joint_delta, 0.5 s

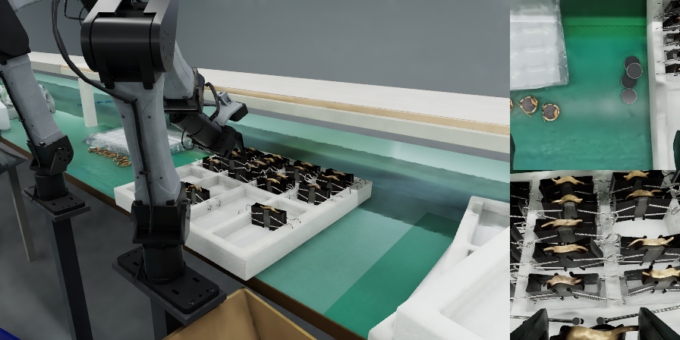R joints 40 75 39 -11 31 31, 312 -83 130, 78 -2 -63, -5 -100 -3, 56. L joints 13 76 99 -84 7 10, 273 270 323, 49 -2 -87, 0 -100 2, 98. Camera -288 -689 400, 70 63 -35, 67 -74 0

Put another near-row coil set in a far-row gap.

R353532437728397308489
